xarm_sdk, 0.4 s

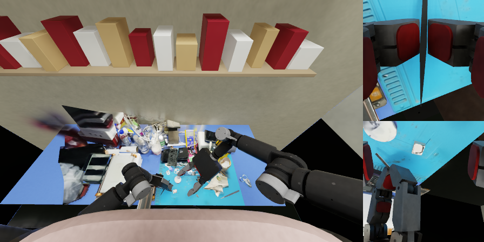R 295 -21 79, -29 56 -78, -89 -46 0, 106. L 289 98 20, 8 -24 -97, -31 -93 20, 8. Base. Camera 79 0 904, 66 0 -75, 0 -100 0
right.set_servo_cartesian([295.1, -20.7, 78.7, -179.9, 39.1, -62.3])
right.set_gripper_position(850)
left.set_servo_cartesian([289.4, 98.3, 19.6, 168.1, -8.7, -16.9])
left.set_gripper_position(61)
base.move(0.0, 0.0, 0.0)

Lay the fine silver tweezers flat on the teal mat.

right.set_servo_cartesian([293.8, -19.6, 77.8, -179.9, 39.2, -62.2])
left.set_servo_cartesian([289.3, 98.3, 8.3, 168.0, -8.8, -16.8])
left.set_gripper_position(57)
